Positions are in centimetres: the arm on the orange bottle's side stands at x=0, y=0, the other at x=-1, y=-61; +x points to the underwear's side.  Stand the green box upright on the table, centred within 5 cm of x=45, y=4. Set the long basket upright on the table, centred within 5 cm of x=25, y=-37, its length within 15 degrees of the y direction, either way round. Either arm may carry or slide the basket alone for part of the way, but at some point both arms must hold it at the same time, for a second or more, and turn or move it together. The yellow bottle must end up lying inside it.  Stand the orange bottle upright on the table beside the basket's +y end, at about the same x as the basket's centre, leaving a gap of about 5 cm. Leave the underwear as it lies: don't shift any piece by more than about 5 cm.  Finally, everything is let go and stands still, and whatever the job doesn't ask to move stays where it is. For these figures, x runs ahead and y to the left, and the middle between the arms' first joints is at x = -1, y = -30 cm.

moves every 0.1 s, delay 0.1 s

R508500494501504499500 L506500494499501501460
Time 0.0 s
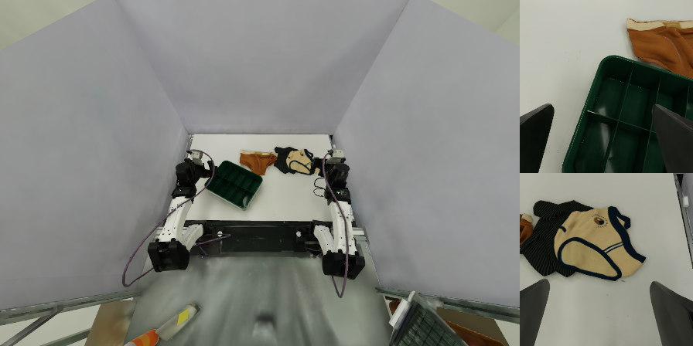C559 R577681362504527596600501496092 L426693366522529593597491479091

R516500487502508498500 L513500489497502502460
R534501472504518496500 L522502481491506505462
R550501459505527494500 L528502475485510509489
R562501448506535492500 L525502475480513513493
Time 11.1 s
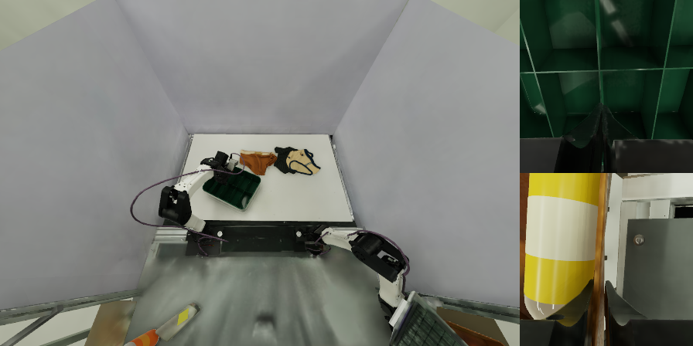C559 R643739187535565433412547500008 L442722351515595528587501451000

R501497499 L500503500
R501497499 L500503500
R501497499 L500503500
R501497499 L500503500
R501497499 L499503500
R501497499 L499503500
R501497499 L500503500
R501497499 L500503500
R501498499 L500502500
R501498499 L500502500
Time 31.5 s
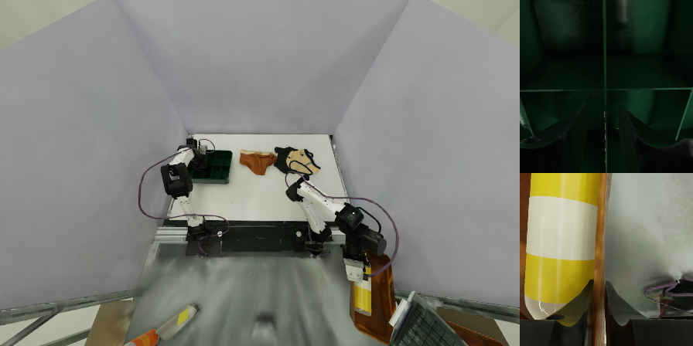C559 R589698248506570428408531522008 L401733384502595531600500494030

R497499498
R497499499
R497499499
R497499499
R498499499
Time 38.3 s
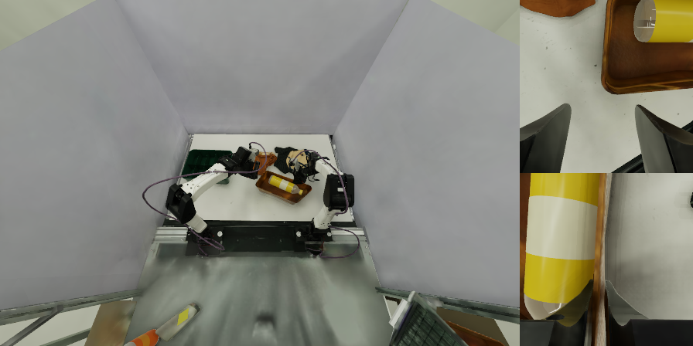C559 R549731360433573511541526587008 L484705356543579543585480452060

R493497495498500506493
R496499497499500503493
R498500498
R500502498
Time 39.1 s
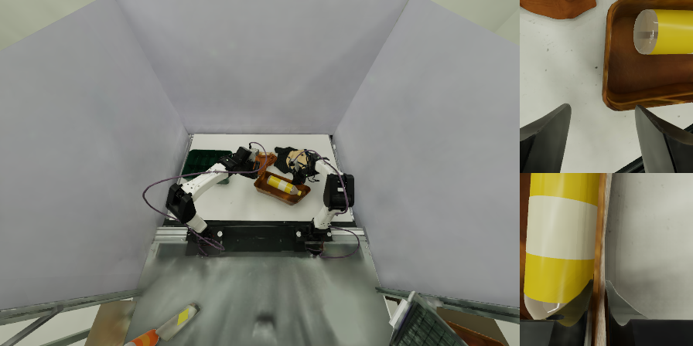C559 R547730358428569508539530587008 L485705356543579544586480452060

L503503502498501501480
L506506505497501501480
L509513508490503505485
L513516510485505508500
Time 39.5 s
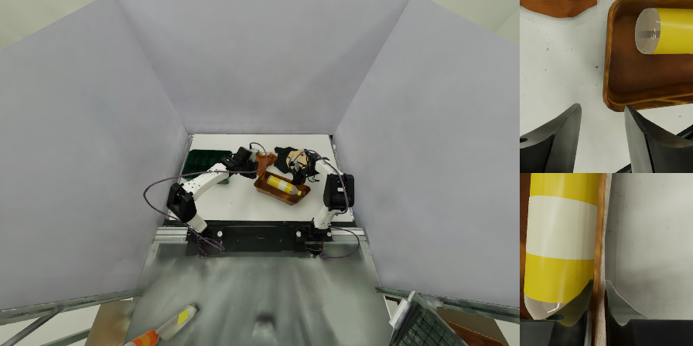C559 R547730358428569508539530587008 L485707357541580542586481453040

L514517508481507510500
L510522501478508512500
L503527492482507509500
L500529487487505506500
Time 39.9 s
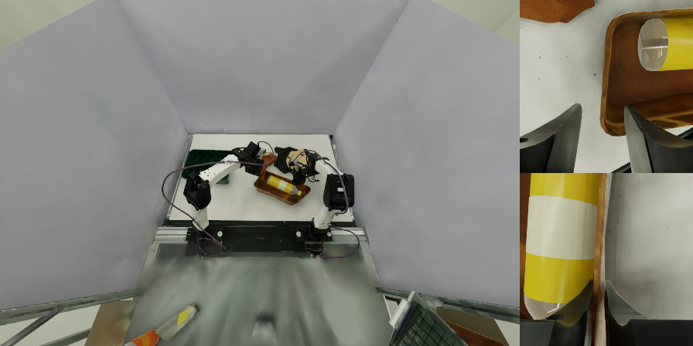C559 R547730358428569508539530587008 L491714362535589529586482452040

L498526484492504503500
L500523486495503501500
L503521490497503500500
L505517494498502499500
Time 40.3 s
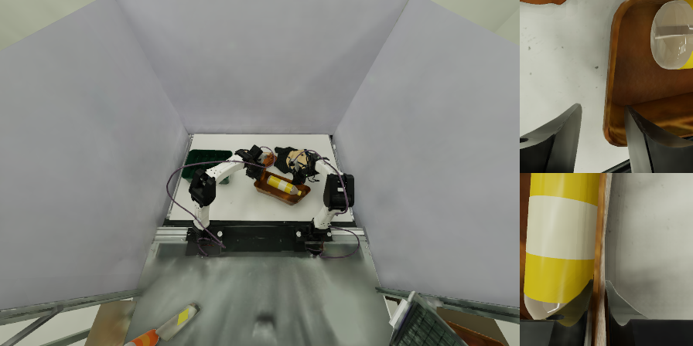C559 R547730358428569508539530587008 L489722358530593521586483452040

L506510498
L505506499
L504505499
L502505498
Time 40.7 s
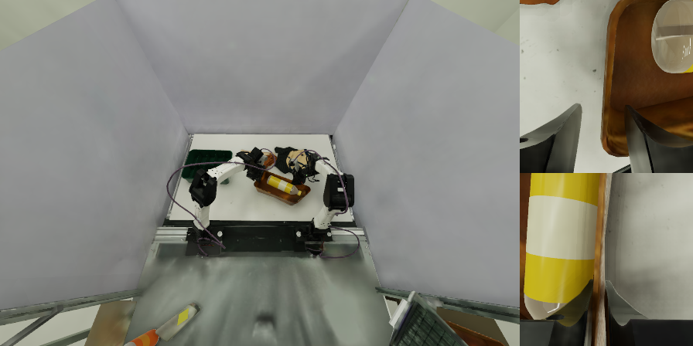C559 R547730358428569508539530587008 L490724358531593521586483451040

L502505497
L501505496
L501505496
L501503497
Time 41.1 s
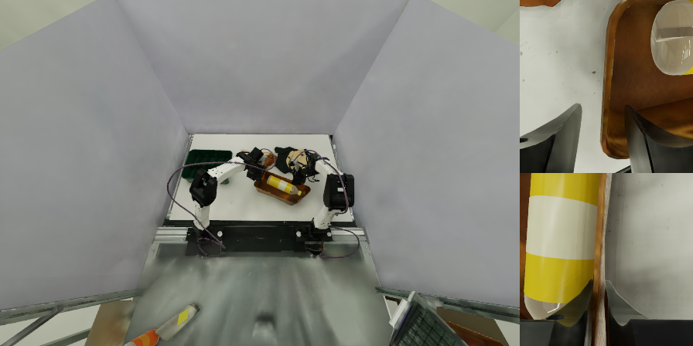C559 R547730358428569508539530587008 L490725358531593520585482451040

L501501498499501499460
L500500499500501499460
L500499499500500500474
L498499501501499501494
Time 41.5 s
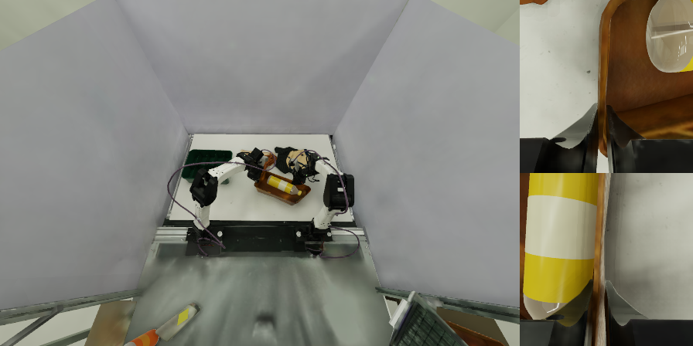C559 R547730359429570509540529587008 L491725357533593518584480450007

L498499501501499501494
L498499501501499501494
R495499500 L494499500
R491499500 L490499499
R481498501501497501493 L480499495502496501494
R472498501501494501493 L470497491502492501494
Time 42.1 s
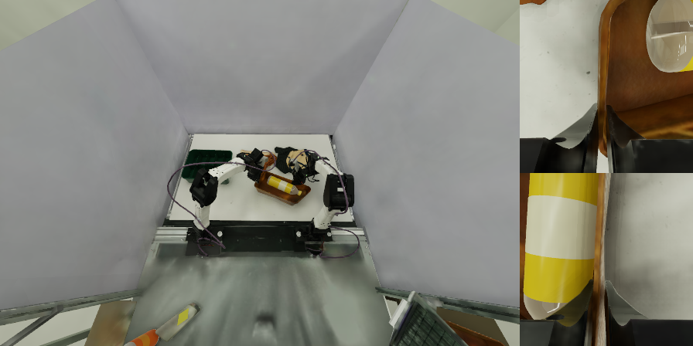C559 R547730358430571508539529587008 L491726356533593518584480450007

R466497503502490502493 L465496486503488500494
R466496508503488502493 L466495486505484499494
R469495513505486501493 L471494488507482499494
R473494514506486501493 L475494489508481499494
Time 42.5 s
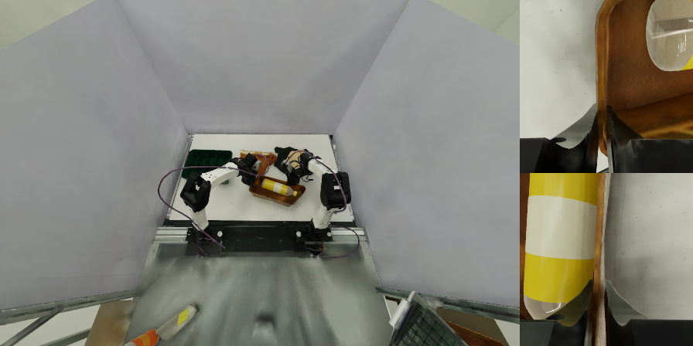C559 R538731358430571500529529591008 L482728349531593520588480458007

R477495512506486501493 L479496489508481498494
R480497510505486500493 L482499486507481498494
R482499509505485500493 L485502485507481498494
R483501508505485499493 L487503484507481499494
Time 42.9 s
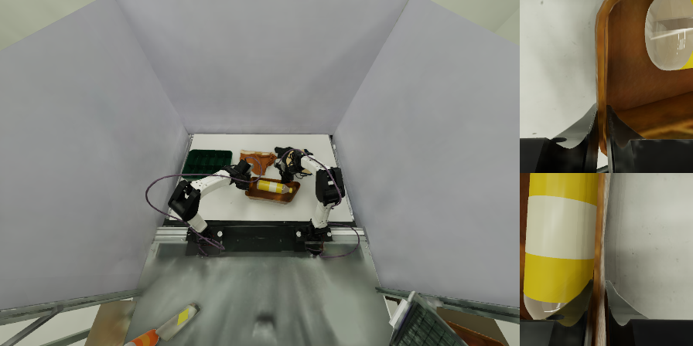C559 R530731362430571492514524596008 L476729344528591530594480472006

R485505507504486499493 L489507486506482499494
R486508506504488499493 L490511487506483500494
R492511505503492499493 L493513494505488500494
R496513504502496499493 L495513499504492500494
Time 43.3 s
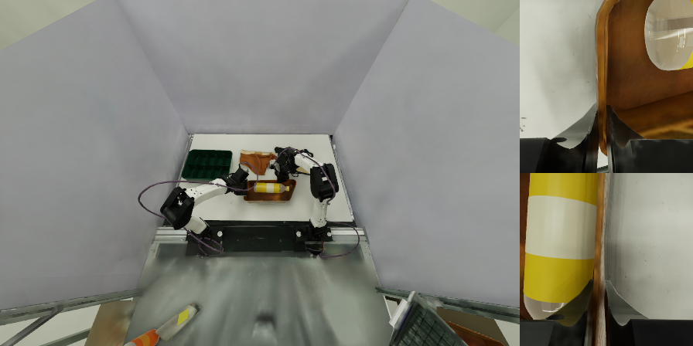C559 R524734364433572484499521598008 L474732338524590537597480486006

R499510504 L496509505504495500494
R500510504 L496511505503496501494
R500509503 L496511505502496502494
R500508502 L496512504502496503495
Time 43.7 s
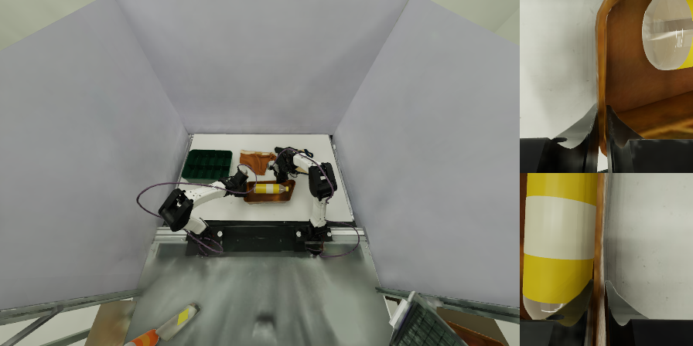C559 R523736364433572483498521598008 L474733337525589539597478488006

R501506501 L495512504501497503495
R501506500 L495512504501497503495
R501505500 L495511504501497503495
R501505500 L495511504501497503495
R501505500 L495511504501497503495
R501505500 L495511504501497503495
R501504500 L495511504501497503495
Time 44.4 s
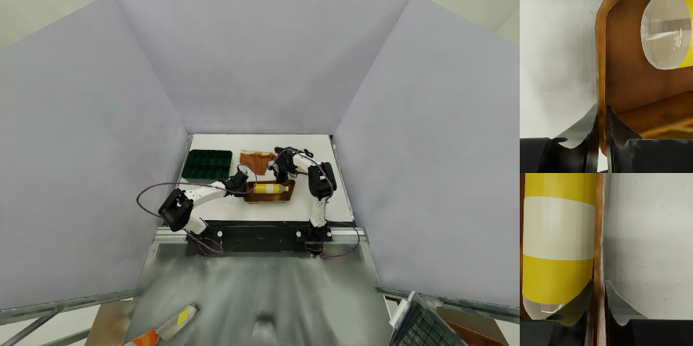C559 R523737365433572483498520598008 L474733337525588540597478489006

R500504499 L495511504501497503495
R501503499 L495511504501497503495
R501502499 L495512504501497503495
R500501499 L495511504501497503495
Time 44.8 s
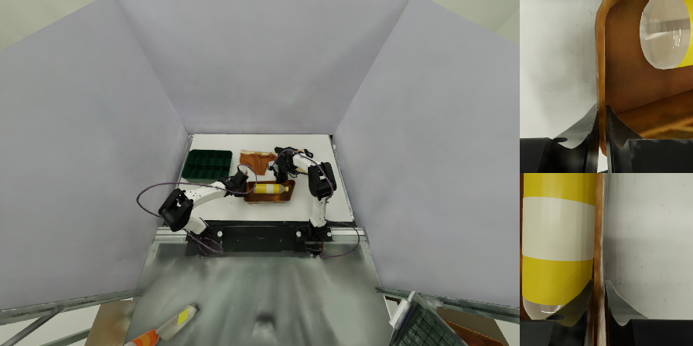C559 R523737365433572484498520598008 L474733337525588540597478488005

R500501499 L495512504501497503495
R500501499500500500523 L495511504501497503525
R500501499500500500523 L495511504501497503525
R500500499500500500520 L495511503501497503522
R501499500 L498503505502498501500
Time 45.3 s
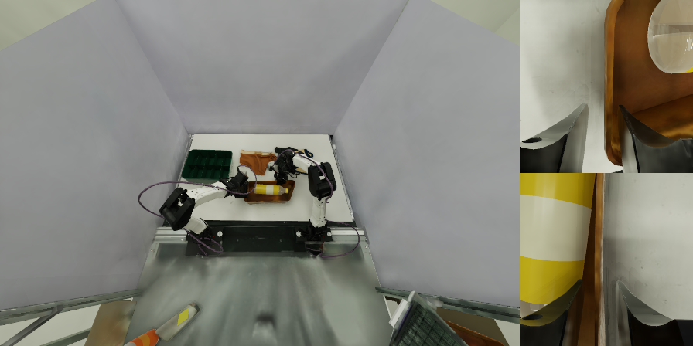C559 R523738365433572484498520598029 L473736337522589539597480490029

L500498506503498500500
L501498505
L500498503
R502493502 L498489501
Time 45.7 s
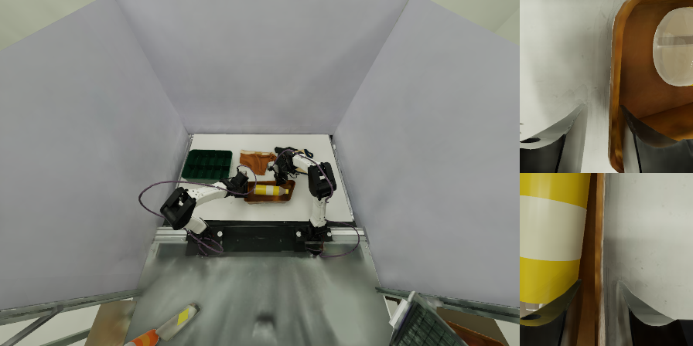C559 R523738365433572484498520598029 L473737338521589541598481491029

R502487504 L497479500
R505472507 L487458498499499500525
R508457512 L478437497499497500525
R514446513501501504500 L457432490499491501540
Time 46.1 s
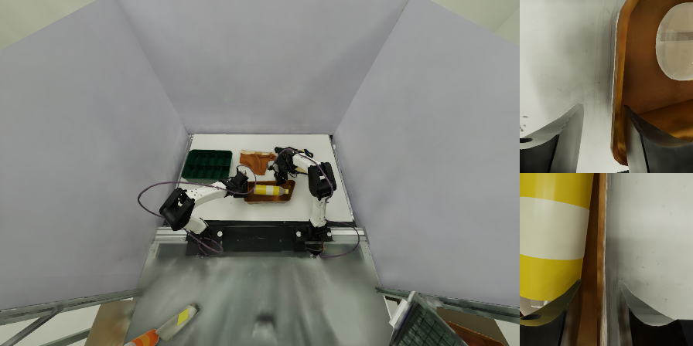C559 R523735365433573483497520598029 L471733338520589541598482492045

R520442510500501508500 L436442481496486503534
R530445504499502514500 L418468465491481507527
R534446500499503518500 L411485458487478509509
R531454496500502516540 L411497452486477510500
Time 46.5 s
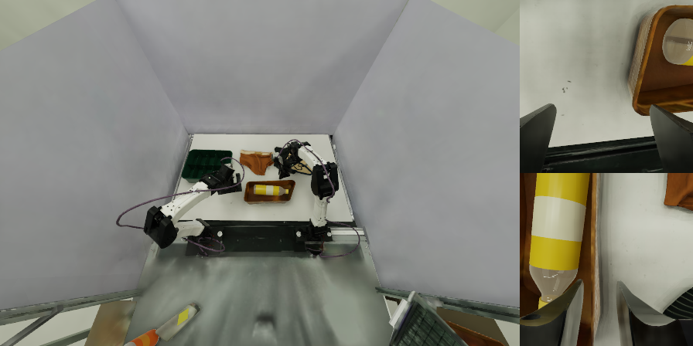C559 R528722370428568485498520598029 L456715337514587546598480508087

R526459494501500513540 L411506447486475511500
R515467494503498509540 L415511442486475511500
R508473494503498506524 L420511440486475511500
R503480495503498504519 L426511439487474512500
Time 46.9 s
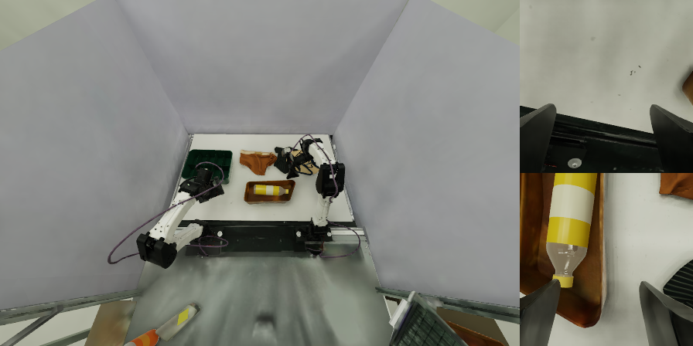C559 R536715370421559486499521598078 L432714328495591542591487538087

R502483497503499503508 L431512437487474512500
R503484499503500502500 L439512436487475513500
R503484500503500502500 L444511435487475513500
R503484501503501502500 L451509436487476513500
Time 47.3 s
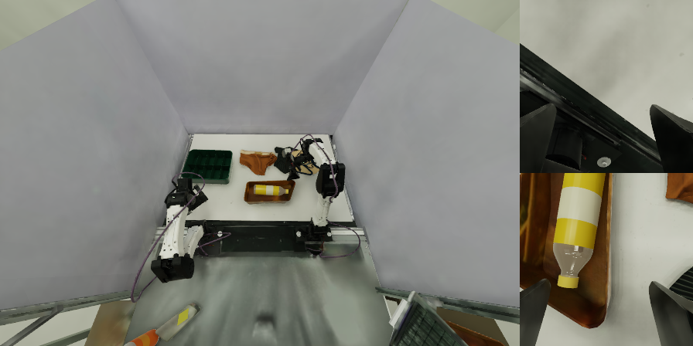C559 R536715368420558484496522598090 L410717316472590532573498568087

R502486501503501502500 L456508437487475513500
R502489500503501501500 L462506438486476513500
R501493500 L466505440487476513500
R500496500 L468502442488476513500
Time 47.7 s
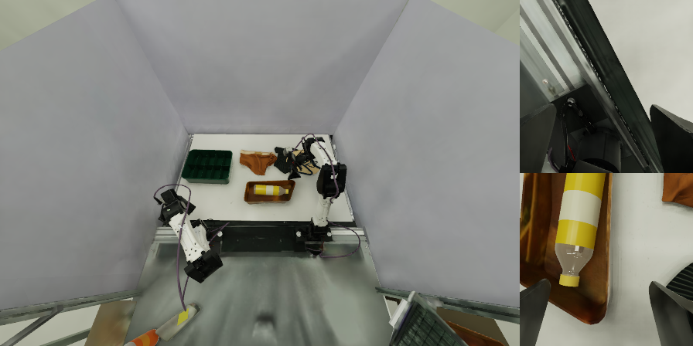C559 R537711369419557486497520598090 L396719301452587513545512588087

L468500444489476514500
R500502501 L469498445490476516500
R500502501 L470496445490476517500
R500502501 L471493443490476519500
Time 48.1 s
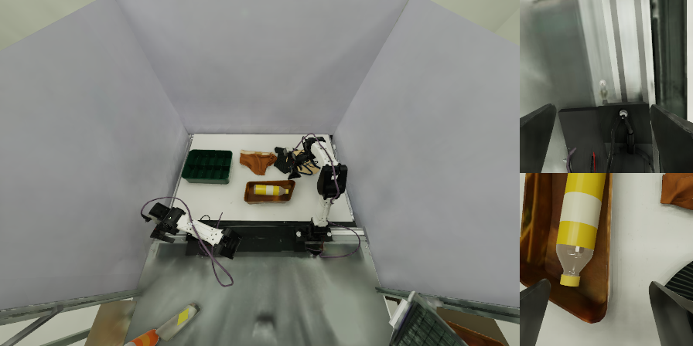C559 R537710369419557487497518598090 L387721285441580486510524596087

R500502501 L471491441490476520500
R500502501 L473488438490475521500
R500502501 L474486436490476522500
R500502501 L476483434490477524500
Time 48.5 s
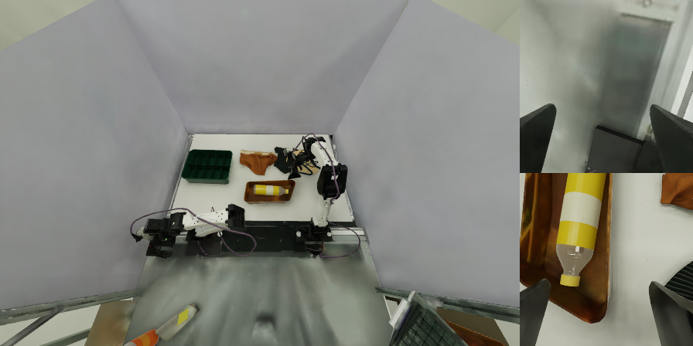C559 R537710369419557487497518598090 L381723266439567458472532591087

R500502501 L478482432490478526500
R500502501 L483481429490479527500
R500502501 L486477427488480529500
R500502501 L492472426487481530500
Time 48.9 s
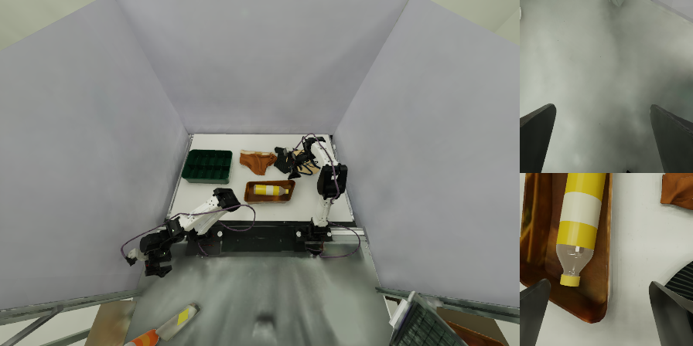C559 R537710369419557487497518598090 L378723246447553434439530573087

R500502501 L496468425484482532500
L502464427483483533500
L505461429482484533500
L505459440482488530500
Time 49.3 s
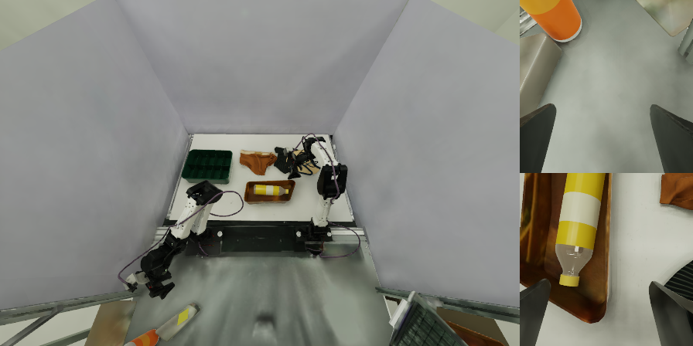C559 R537710369419557487497518598090 L380724224459539418416519551087

L503458450482491527500
L498460467483496521500
L496466479486500515500
L494471489489502510500
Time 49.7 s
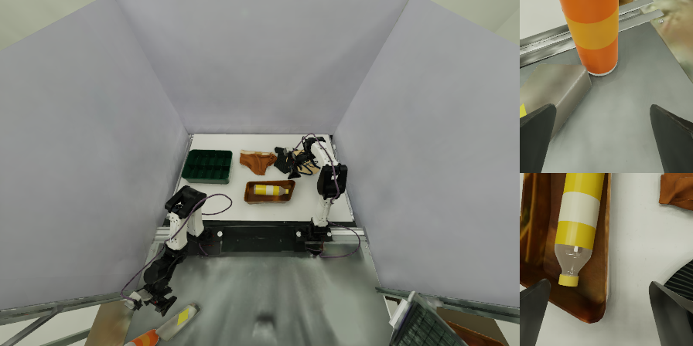C559 R537710369419557487497518598090 L382721210466524409407505537087

L495478494492503507500
L495485496495503504500
L495489497496503503500
L496490498496503502500
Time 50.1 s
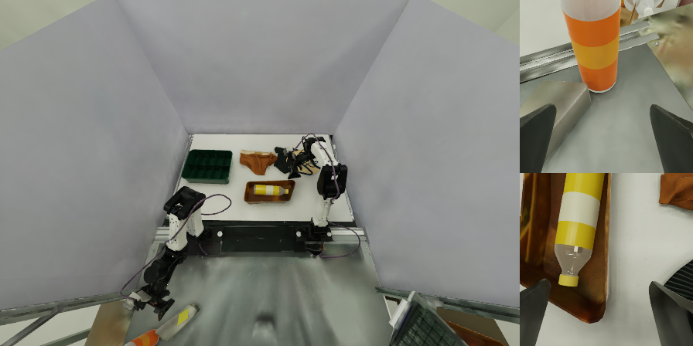C559 R537710369419557487497518598090 L382717208465517408407503536087

L496490498496503502500
L497491498497503502500
L498494499498502501500
L499496499
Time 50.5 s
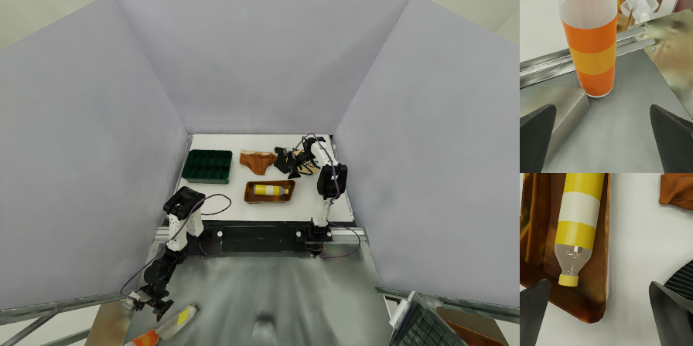C559 R537710369419557487497518598090 L381715207463515408407502537087

L498497500
L499497499
L500498499
L500498499
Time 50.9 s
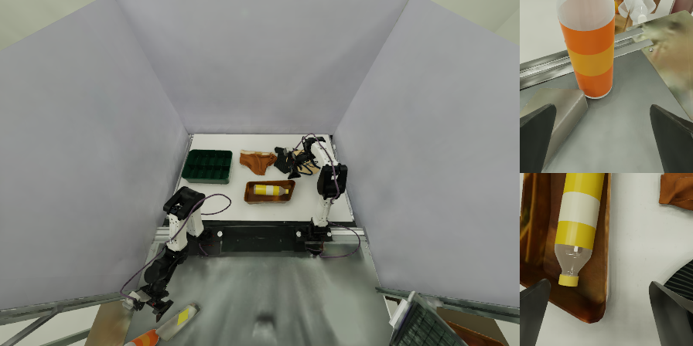C559 R537711369419557487497518598090 L381715207462514409408502538087

L500498499
L500498499
L500498499
L500498499
L500498499
L500498499
L500498499
L500498499
L500498500
L499498500
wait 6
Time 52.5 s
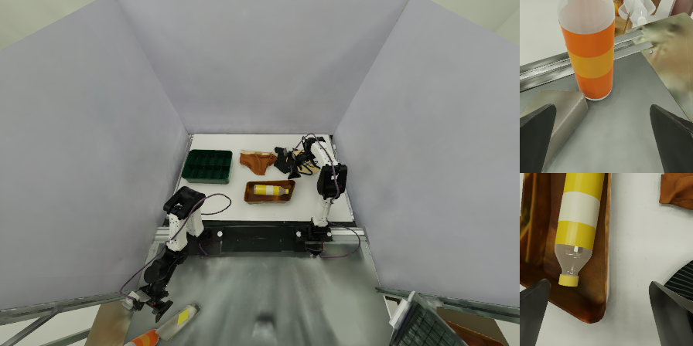C559 R537711369419557487497518598090 L381714207462513408408502538087

hold
L500502494502500500500
L498503488503499499500
L496507475506499498500
L494515466509498497500
L495523462511498496500
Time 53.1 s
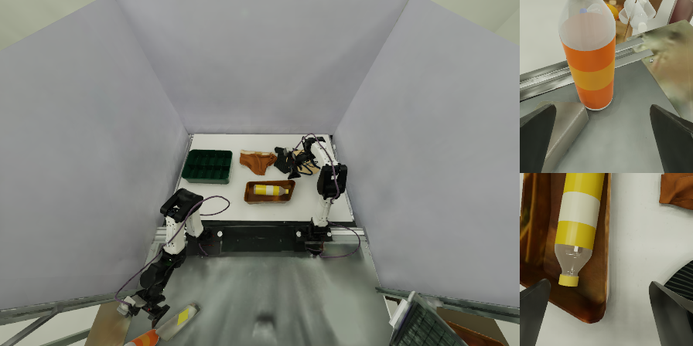C559 R537711369419557487497518598090 L379713202463514408407502538087

L495528462512498496500
L495526466511498496500
L495523468509499497500
L494518473507499498500
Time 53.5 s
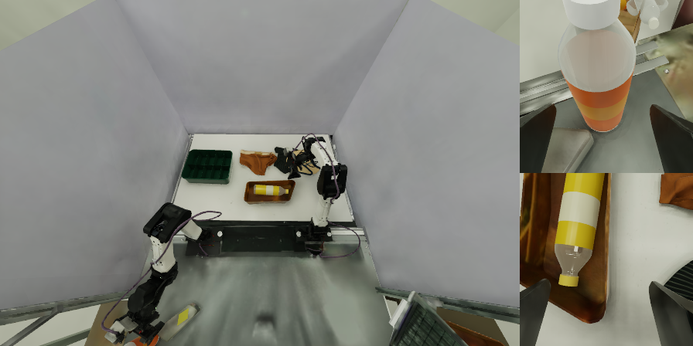C559 R537711369419557487497518598090 L377717189465522409407502536087

L494515476505500498500
L495514482505500498500
L496514487504500499500
L499514493504500499500
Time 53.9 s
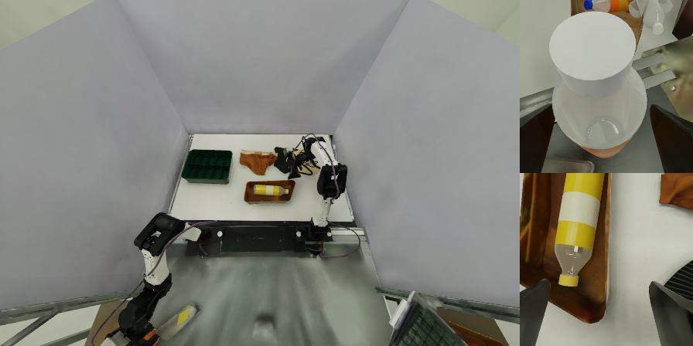C559 R537711369419557487497518598090 L374717181466524409406502535087

L500515497504500499500
L501513499504500499500
L501511500503500499500
L502511500503500499500
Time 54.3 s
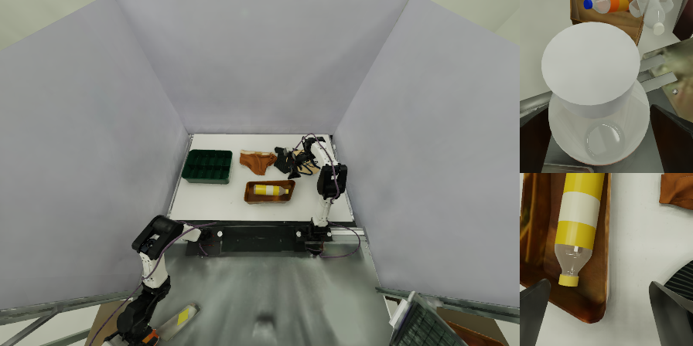C559 R537711369419557487497518598090 L373718180466524409406502535087

L502512501504500499500
L502512501504500499460
L502511501503500499460
L501508501503500499460
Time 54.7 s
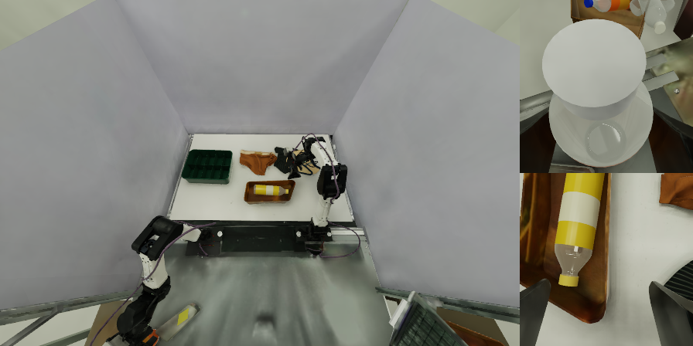C559 R537711369419557487497518598090 L374719180466525409406502535067

L500506502502500499460
L500506502502500499460
L501506502502500499460
L501506502
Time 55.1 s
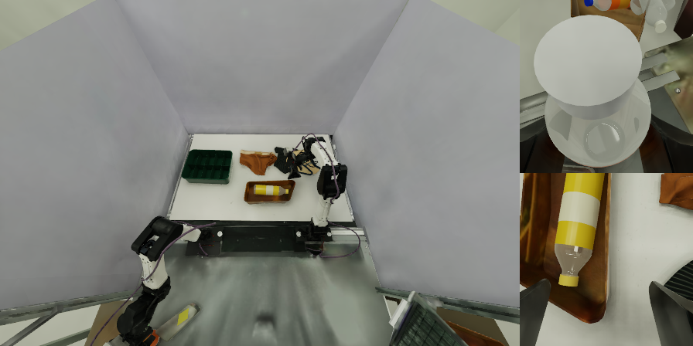C559 R537711369419557487497518598090 L374719179466526409406502535057

L501506502
L501500503
L501495505
L504490512
L507485519
L507485521
L506486518
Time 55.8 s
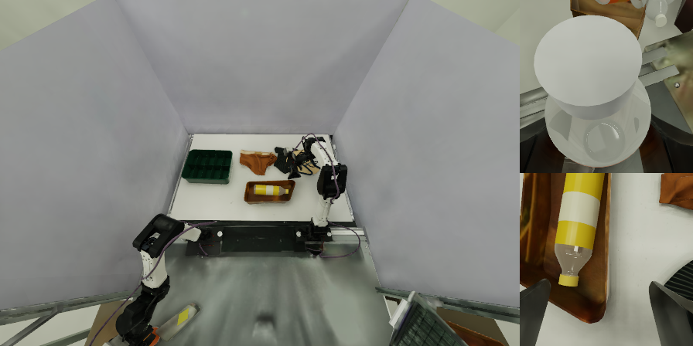C559 R537711369419557487497518598090 L374718182467529410406502535057

L504491512
L503496509
L503496507
L503495507
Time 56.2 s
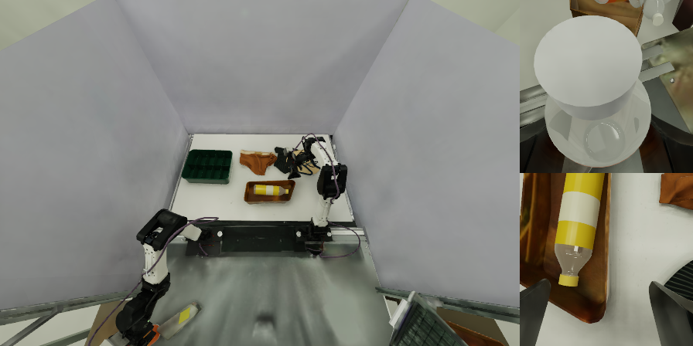C559 R537711369419557487497518598090 L375717184466529411407501536057

L502495507
L502495507
L502494505
L501493502
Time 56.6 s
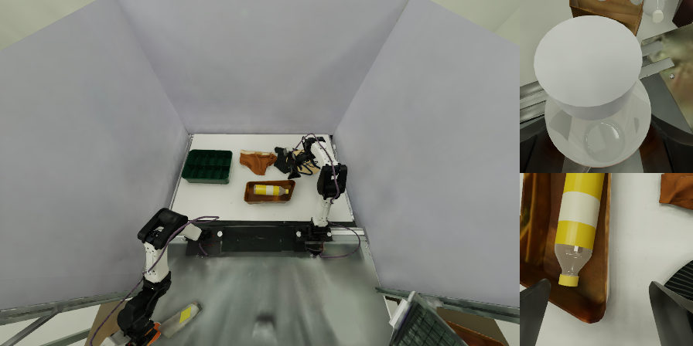C559 R537711369419557487497518598090 L376717185466530411407501536057

L500493499
L500495498
L500496498
L500497498
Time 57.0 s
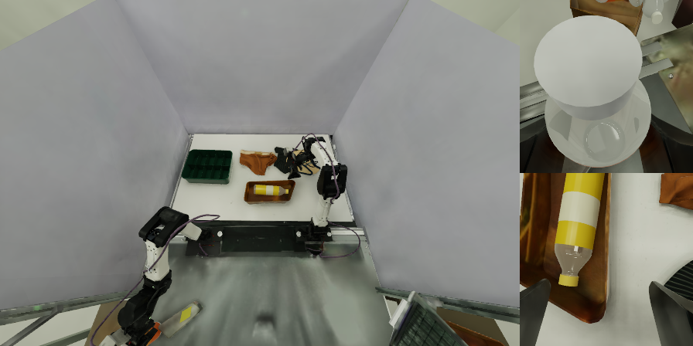C559 R537711369419557487497518598090 L376716186466529410407501536057

L500497498
L500497498
L501497498
L500497498
L500497498
L500497498
L500497499
L500498499
hold
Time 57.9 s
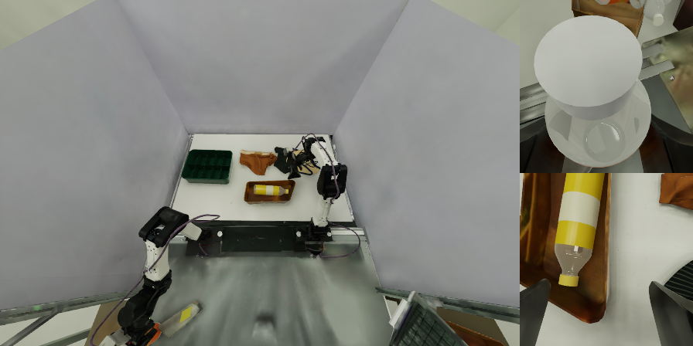C559 R537711369419557487497518598090 L376716185467528410406502535057

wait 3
L496497509500503500490
L493495518500506500490
L487491540500512500490
L479491559501518500490
L472495576503523498490
